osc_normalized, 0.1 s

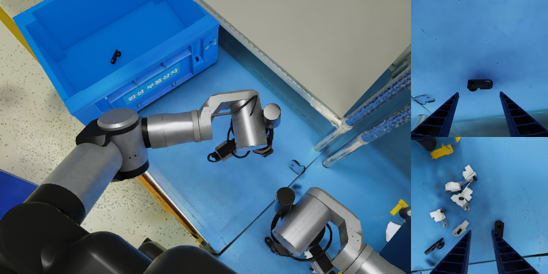R 268 -174 62, -9 -26 -96, -94 34 0, 35. L 463 50 41, 18 -8 -98, 42 91 0, 68. Camera 166 25 1012, 21 15 -97, 56 -83 0

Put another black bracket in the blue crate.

[0.000, 0.000, 0.000, 0.000, 0.000, 0.000, 0.31, 0.008, -0.003, -0.043, 0.000, 0.000, 0.000, -0.33]
